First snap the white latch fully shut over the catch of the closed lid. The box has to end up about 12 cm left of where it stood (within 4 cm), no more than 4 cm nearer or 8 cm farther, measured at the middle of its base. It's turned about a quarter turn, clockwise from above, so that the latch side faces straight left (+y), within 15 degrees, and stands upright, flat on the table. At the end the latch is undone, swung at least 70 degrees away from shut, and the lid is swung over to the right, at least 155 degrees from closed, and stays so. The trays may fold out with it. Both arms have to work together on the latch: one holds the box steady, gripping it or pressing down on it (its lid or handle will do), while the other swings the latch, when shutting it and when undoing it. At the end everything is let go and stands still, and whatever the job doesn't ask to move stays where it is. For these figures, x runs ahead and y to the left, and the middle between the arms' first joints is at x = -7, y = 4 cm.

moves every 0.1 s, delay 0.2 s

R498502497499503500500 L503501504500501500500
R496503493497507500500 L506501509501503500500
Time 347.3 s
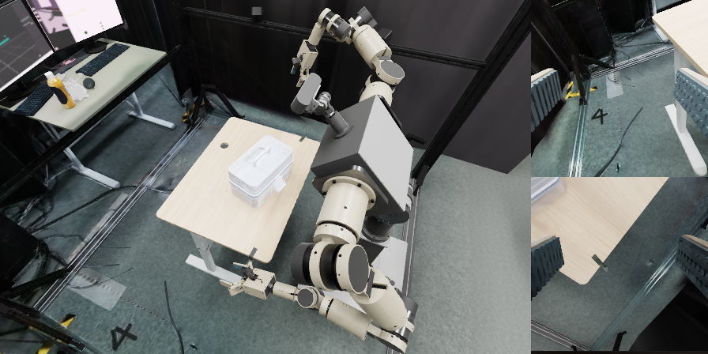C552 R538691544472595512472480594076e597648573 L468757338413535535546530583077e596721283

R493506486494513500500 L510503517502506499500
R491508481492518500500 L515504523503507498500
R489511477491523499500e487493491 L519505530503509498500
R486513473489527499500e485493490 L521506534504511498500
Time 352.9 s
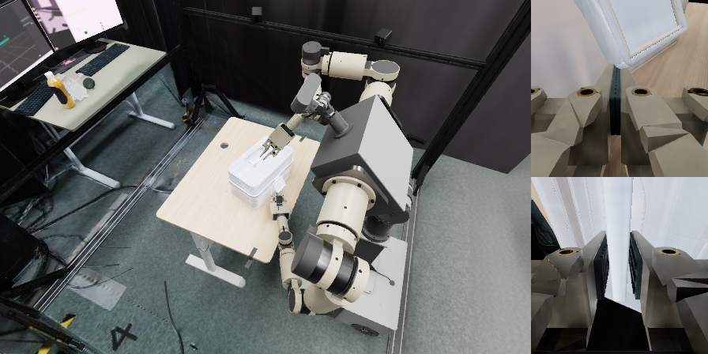C552 R501741466445583494571542443013e554668533 L518784449491534594600500510000e533746310

L505492495
L508491491
L512488489
L513484493
L513480497
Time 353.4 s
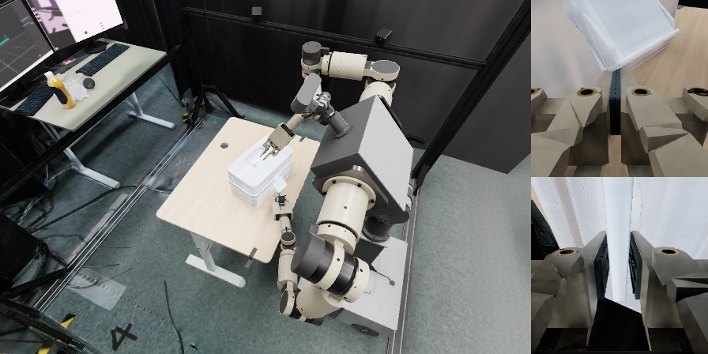C552 R501741466445584494571542443012e554668533 L521780445491534594600500510000e526744308

L510476500
L507475502
L502474504
L497474506
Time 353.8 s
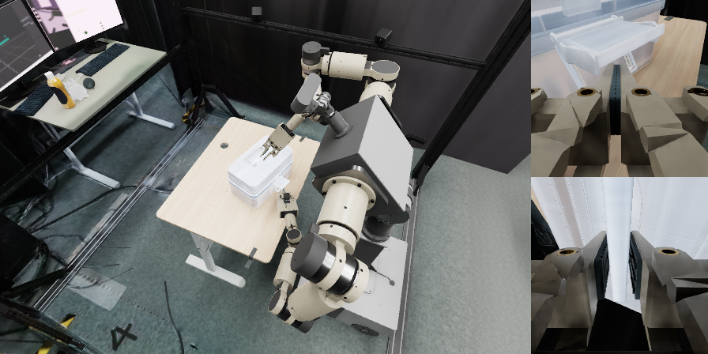C552 R501741466445584494571542443012e554668533 L525771445491534593600500510000e518742307

L491479509
L488484511
L490491509
L492496507
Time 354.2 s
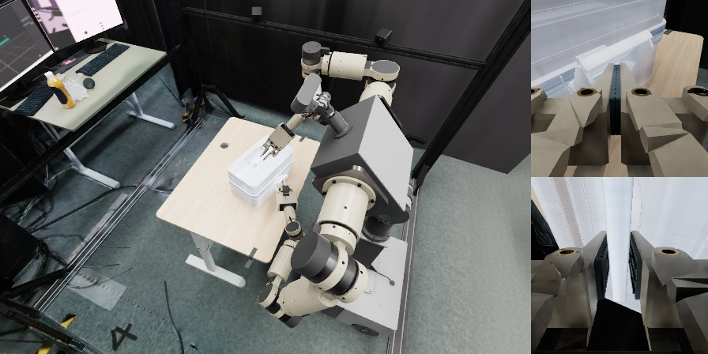C552 R501741466445584494571542443012e554668533 L522761448491534593600500510000e510739312

L493498506
L495498504e501500503
L497499502
hold
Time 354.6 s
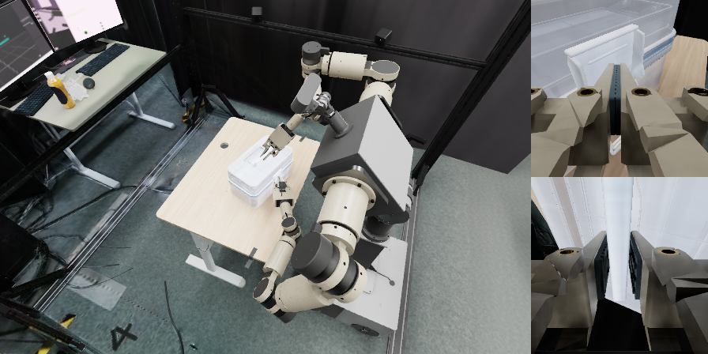C552 R501741466445584494571542443012e554668533 L519759451491534593600500510000e508737314

hold
hold
R500496500 L508498493
R500491500 L515497486
R497486499499503499490 L512495482
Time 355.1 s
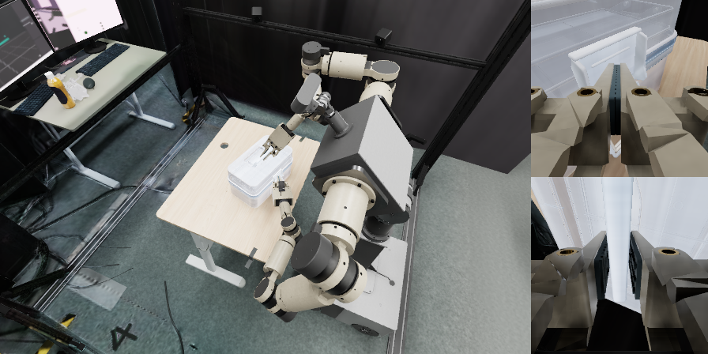C552 R501741466446584494571542443012e554668533 L520759450491534594600500510000e508738314

R495483497498505497490 L508493479500502500500
R493484494495509495490 L500491475500504500500
R491487492494512494490 L492490472499505500500
R489493491492514494490 L483490469499506500514
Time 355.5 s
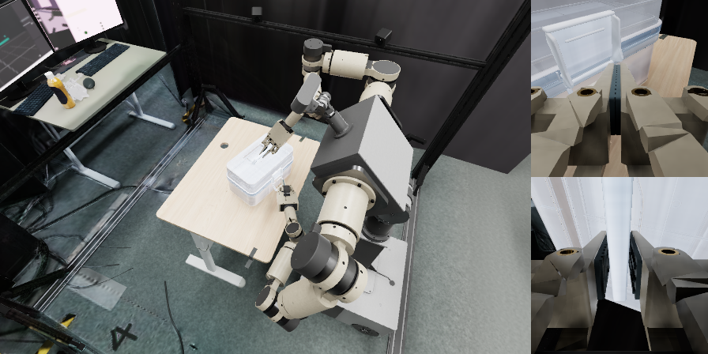C552 R500734465450586495567535435012e553665531 L524756441494534594600500507000e507736305

R488497490490516493490 L477490467499506500507e479474460
R488499490488518492490 L469491466499506501515e478468459
R487499490487520493490 L465491467500507501509
R487500490486521494490 L459495470499507501524
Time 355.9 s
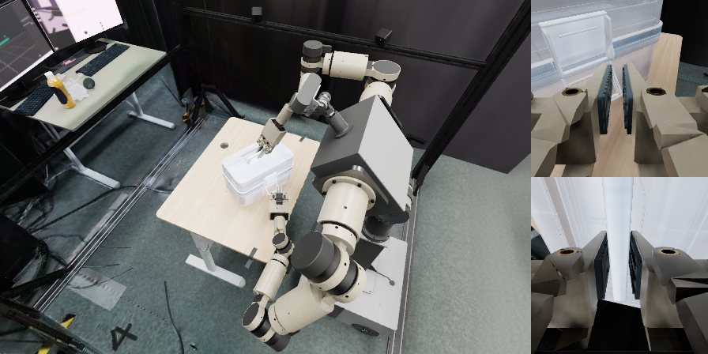C552 R495732461458591493551517416012e551665525 L516751426504535594600499496009e498725289

R488500489485522494490 L456497473499508501518
R489500490484522495490 L454499476499507501528
R490500490483522497490 L453500479499507501519
R491501492484521499490 L455500483499508501527
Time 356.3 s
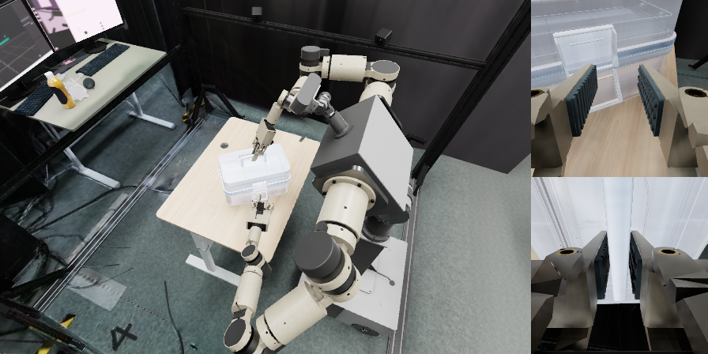C552 R489732456463592485520492402012e550670522 L499749414516536592599499483038e489708278

R492502492485520500490 L456500486499507502517
R494503491486519501490 L460499489499506501519
R495503491487518502490e503524504 L464500491499506500511
R497503493488516502490e503524503 L469500494500506501508
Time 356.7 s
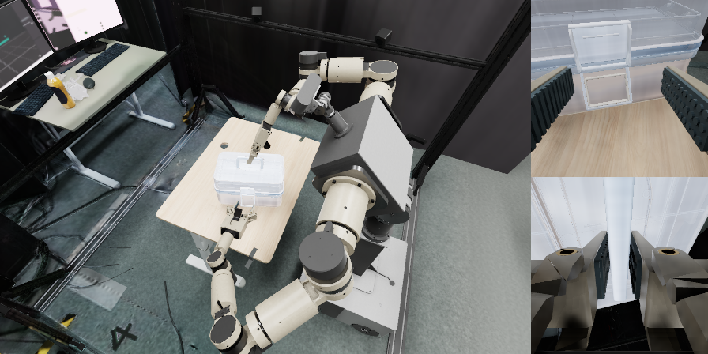C552 R486733452458588476491470405012e551675524 L483749407526537589596499472065e483698279

R498504493489514502490 L473500497500505501500
R498509495493510502490 L479500498500504501500
R499513496495508502490 L484500499500503501500
R500514497497505501490 L492500500e499504508
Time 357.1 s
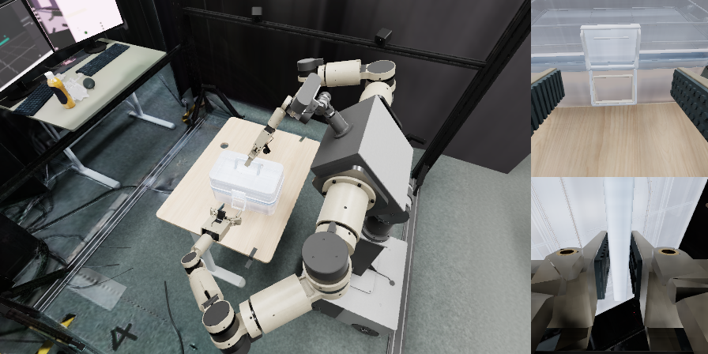C552 R484734449449582473471454416012e552684525 L470749404533537587593500464074e478695286

R501516498 L497500500e501504502
R500512500
R500508500
R500504500
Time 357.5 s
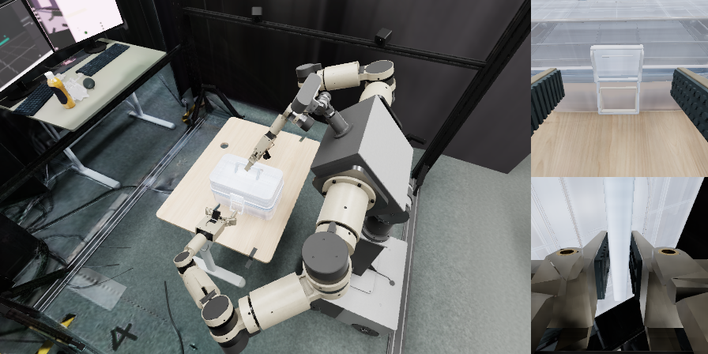C552 R484740448447580473467450420012e553690525 L467749404535537586593500462074e477695289

hold
hold
hold
L502503506
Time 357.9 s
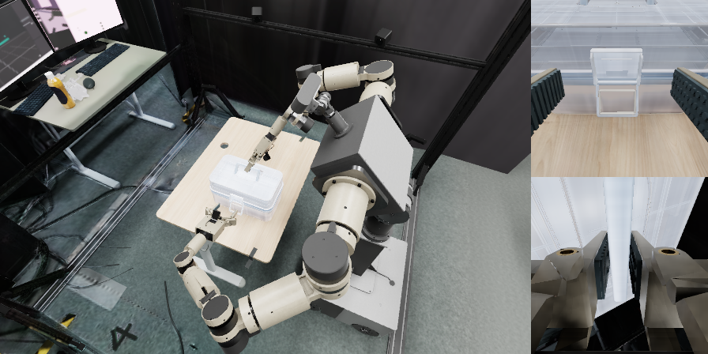C552 R484741448447580472467450420012e554691525 L467749404535537586593500462074e477696290

L503505512
L505509519
L507512525
L507511524
L507509521
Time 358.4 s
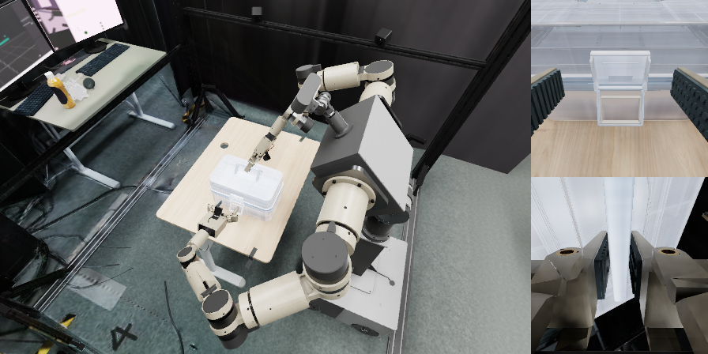C552 R484741448447580472467450420012e554691525 L468753412535537586593500462074e476698295

L507508517
L507507515
L505505510500501500479
L504503506500501500479
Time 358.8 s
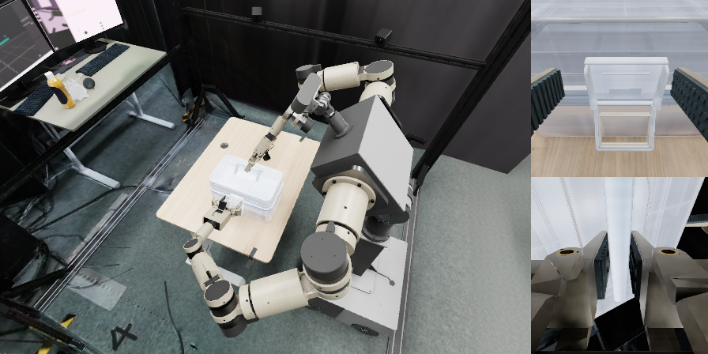C552 R484741448447580472467450420012e554691525 L471756420535537586593500462074e476701301

L502502504500500500479
L502502504
L502502504
L502502503
L502502503
L502502503
L502502503
L502502503
L502502503
L502502503
L502502503
L502502503
L502502503
L502502503
L502502503
L502501501500500500514
L501501499
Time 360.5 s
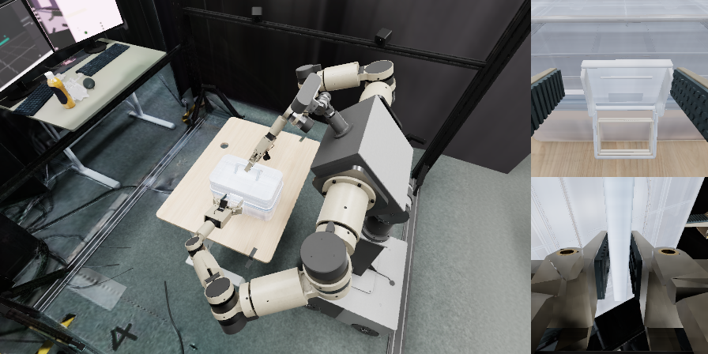C552 R484741448446580473467451420012e554691525 L471756421535537586593500462074e476701303

L502500497
L502499496
L502500499
L503501503
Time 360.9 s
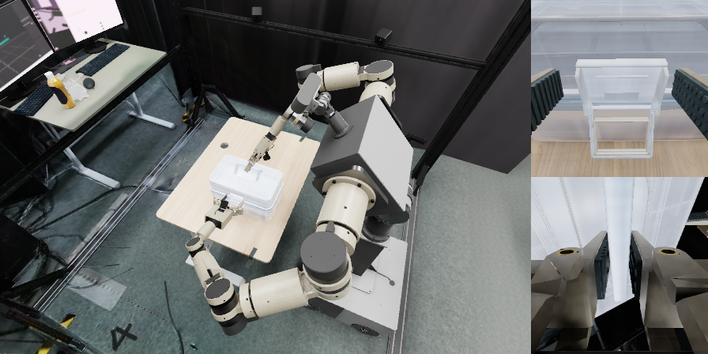C552 R484741448446580473467450420012e554691525 L472756420535537586592500462075e476701302

L503502504500500500478
L502502503500500500478
L501501501500500500483
L500500501500500500490
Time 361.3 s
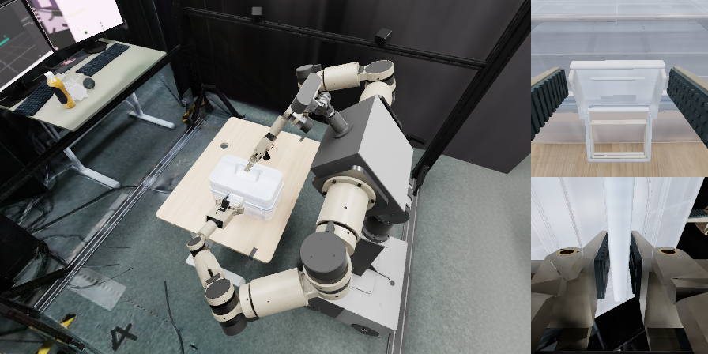C552 R484741448446580473467450420012e554691525 L473757421535537586592500462067e476701302

L500500500500500500490
L500500499500500500490
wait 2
L499500498
L498500495
L496502491
L495504488
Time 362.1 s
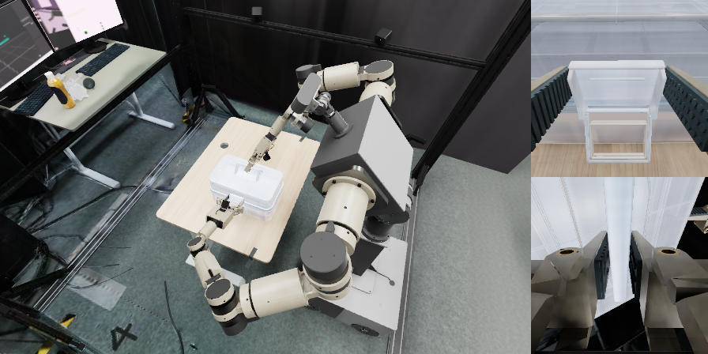C552 R484741447447580472467450420012e554691525 L473757420536537586592500462063e476702301

L493509485
L492512484
L494517486
L495520488
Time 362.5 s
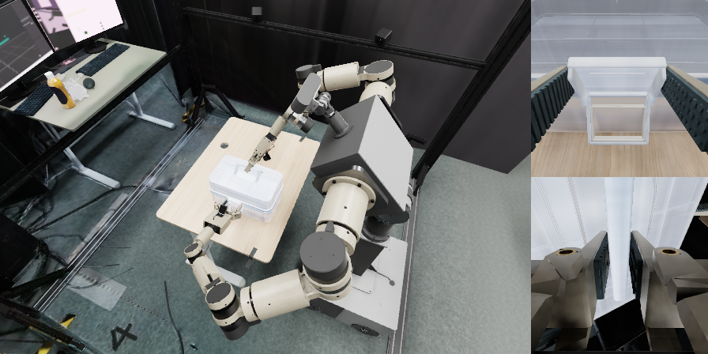C552 R484741447447580472467450420013e554691525 L470760414536537586592500462063e477703300

L497521493
L499522497
L500519500
L501516502
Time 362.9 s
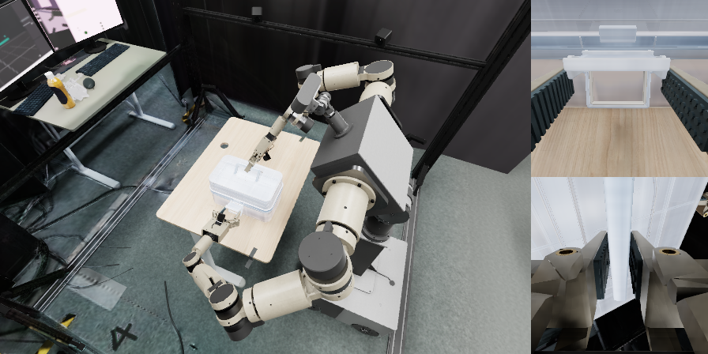C552 R484742448447580473467451420013e554691525 L469768411535537586593500462064e479707301

L501508501
L501502500
hold
hold
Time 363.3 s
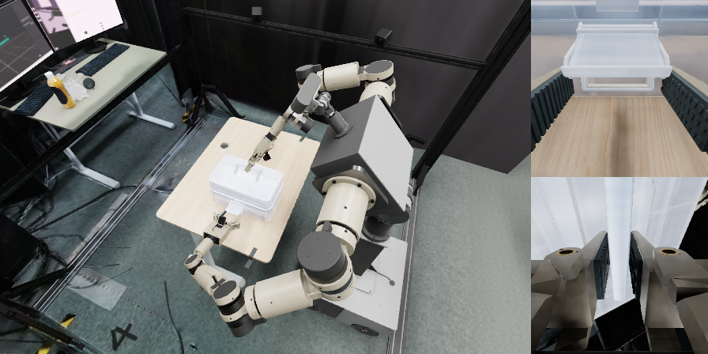C552 R484741448447580473467451420013e554691525 L469772411535537586593500462063e480710303

R501496503498500501490
R503492507496500502490
R506488514493500503490
R507485519491500504490
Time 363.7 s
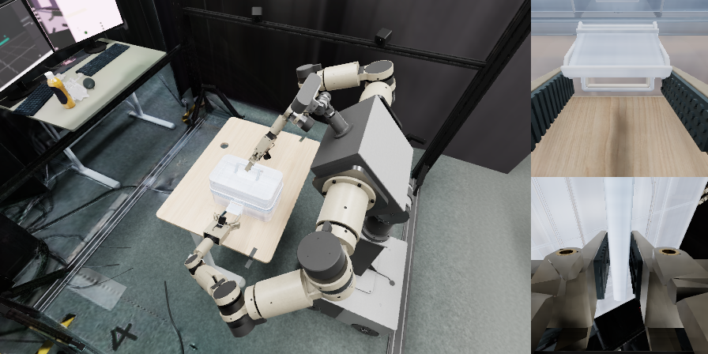C552 R485740449446578470468448421013e556692530 L469772411535537586593500462063e480710303

R509485526491501504490
R512486530490501505490
R513490533488500505490
R514494537487500505490
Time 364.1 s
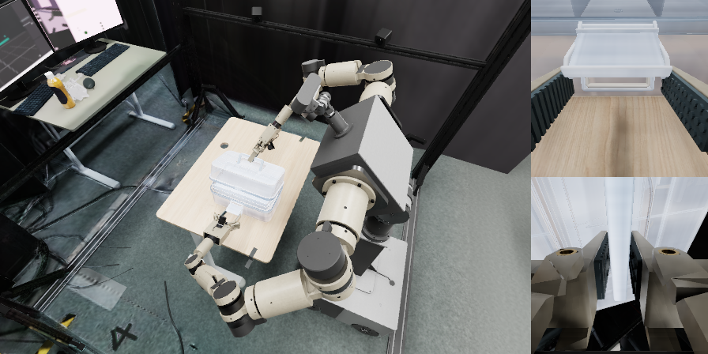C552 R489732459440569459472434431012e566695546 L469772411535537586592500462063e480710303

R515499537487501506490
R515504537486501506490
R515510537485500506490
R516515538486501506490
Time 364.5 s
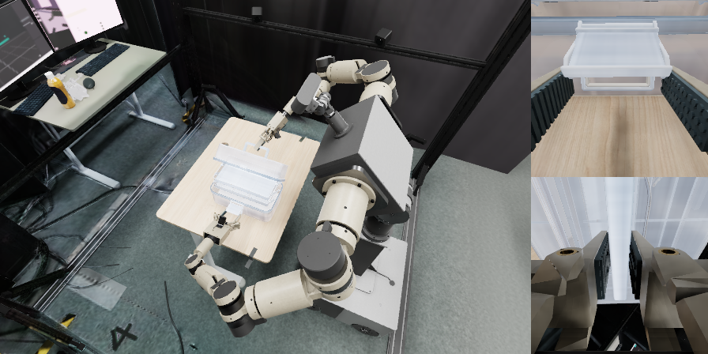C552 R495731474435552444479418448012e586700564 L469773411535537586592500462063e480710303

R515521537487501505490
R514525532488500505490
R512529529489501505490
R510531526490501505490
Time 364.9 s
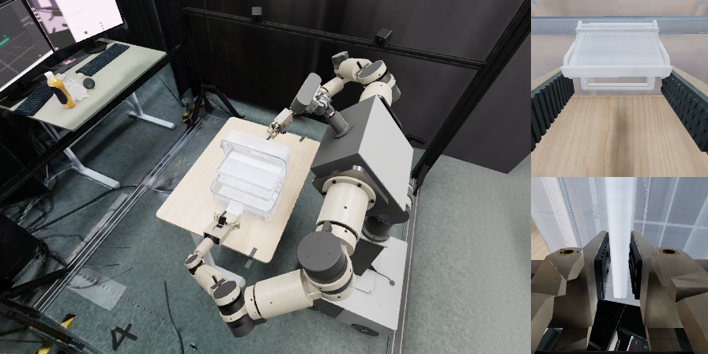C552 R500736486432534435486407466012e604699574 L469773411535537586592500462063e480710303

R511535528494500503514e479484499 L500500500500500500514
R512538519498499500511 L500500500500500500505
R507533511499499500508 L499500498500500500510
R505530508 L498499496500500500506
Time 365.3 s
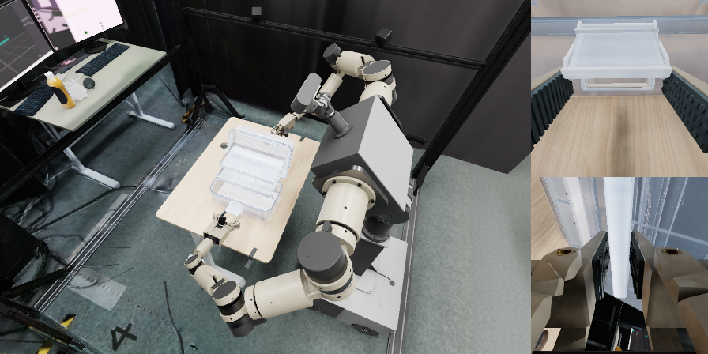C552 R504751498429521432492403478022e599689576 L469773411535537586592500462070e480710303

R503528505 L495497489499500500505
R502526504 L493495483
R502525502 L490489478
R501524500 L488484475
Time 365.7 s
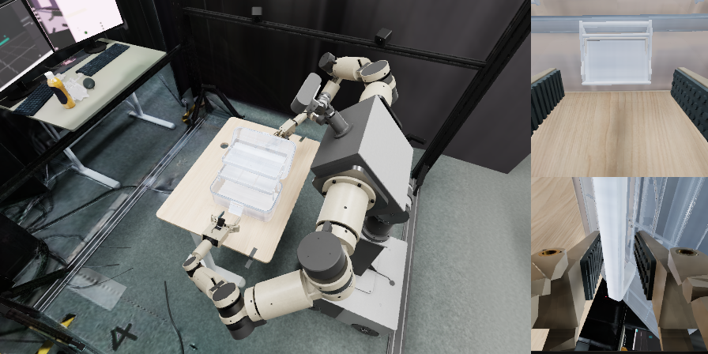C552 R505761501430521432492403479023e596695573 L468772408536538585592500461074e480708301

R501521499 L489482479
R500518498 L491481482
R500514498 L493485487
R500511498 L495491493
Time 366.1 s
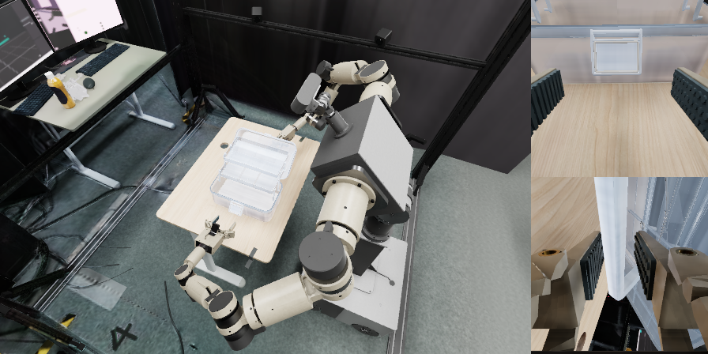C552 R506772501430521432492403479023e594702569 L464764397536538585592500461074e479703294

R500506499 L498496497
hold
hold
hold
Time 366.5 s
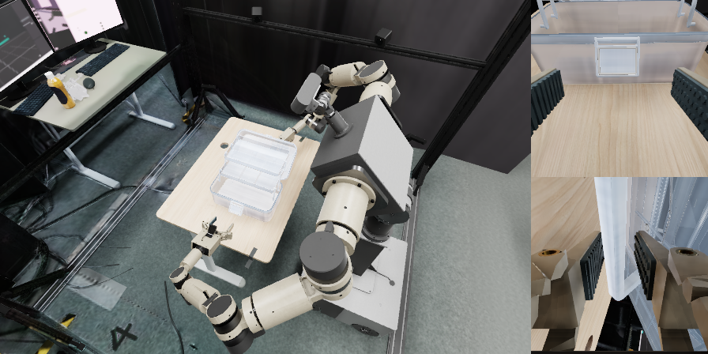C552 R506775500430521432492403479023e593704568 L463761395536538585592500461074e479701291

R502500504
R504500509
R506501515
R508500519
R508500520
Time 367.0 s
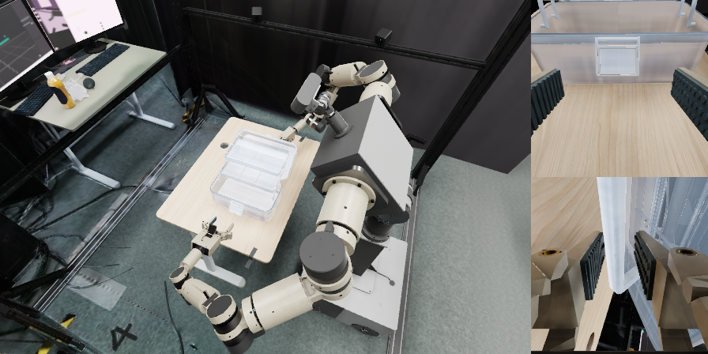C552 R507775504430521432492403479023e594703569 L462761395535538585592500462074e479701291

R508501520
R509501520
R509500520
R509496521
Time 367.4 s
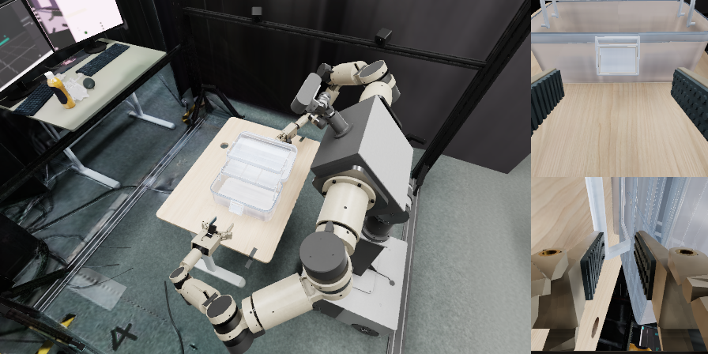C552 R511775513430521432492403479022e596702571 L462761395535538585592500462074e479701291

R509493522
R508484521500501500523
R508475518500501500523
R505470514501500500540
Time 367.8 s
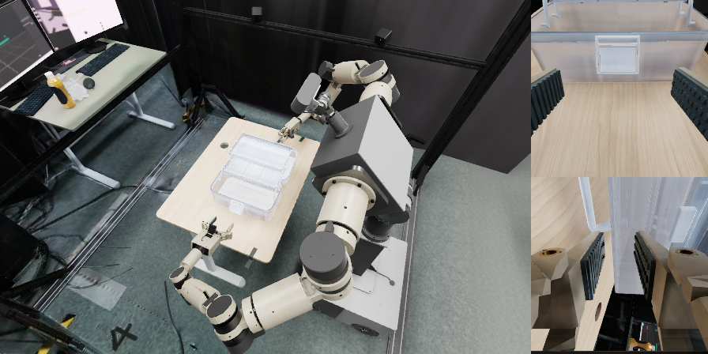C552 R515771522430521432491403479030e599697574 L462761395535538585592500462074e479701291

R503467510501500500533
R502476507500500500522
R501488504500500500507
R500495501
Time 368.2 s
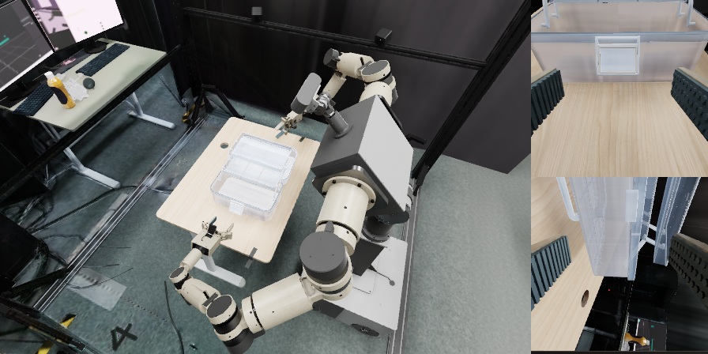C552 R516759526430521432491403479072e603688578 L462761395535538585592500462074e479701291

hold
hold
hold
hold
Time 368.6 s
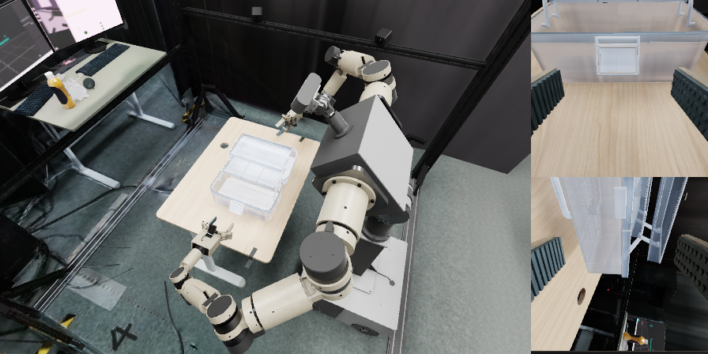C552 R517757527430521432491403479075e604685579 L462761395535538585592500462074e479701291

hold
hold
hold
hold
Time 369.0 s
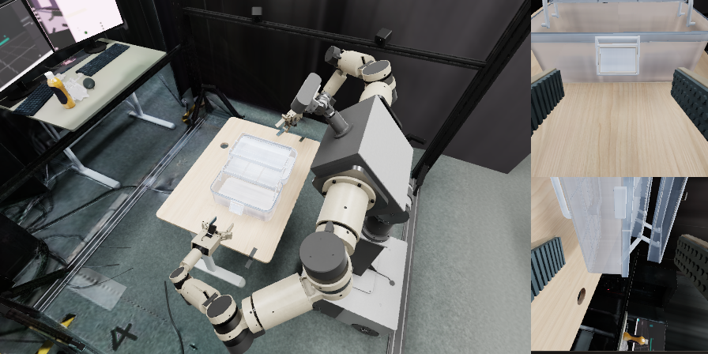C552 R517757527430521432491403479075e604685579 L462761395535538585592500462074e479701291

hold
hold
hold
hold
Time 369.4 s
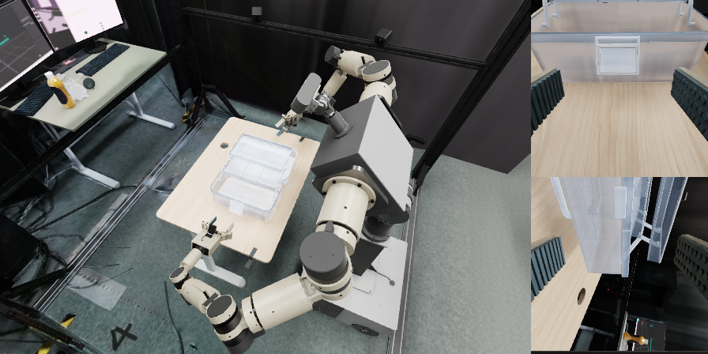C552 R517757527430521432491403479075e604685579 L462761395535538585592500462074e479701291

hold
hold
hold
hold
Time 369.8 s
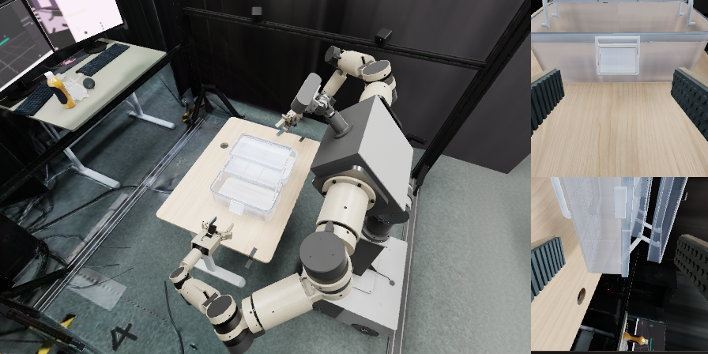C552 R517757527430521432491403479075e604685579 L462761395535538585592500462074e479701291

done
